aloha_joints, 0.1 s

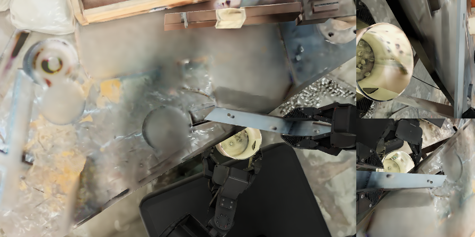R joints 48 -34 7 -138 12 32 38, 191 -129 40, 29 56 -77, 88 -48 -2, 36. L joints 3 23 -73 -68 16 -21 27, 209 -40 -100, 70 -53 -47, -61 -80 -1, 94. Camera 208 134 861, 9 -6 -99, -34 -94 2
[0.056, 0.408, -1.274, -1.190, 0.287, -0.373, 0.478, 0.87, 0.836, -0.597, 0.117, -2.402, 0.215, 0.556, 0.659, 0.33]

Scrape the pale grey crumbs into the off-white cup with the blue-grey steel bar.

[0.056, 0.408, -1.274, -1.190, 0.287, -0.373, 0.478, 0.48, 0.524, -0.589, 0.237, -2.290, 0.203, 0.612, 0.765, 0.00]
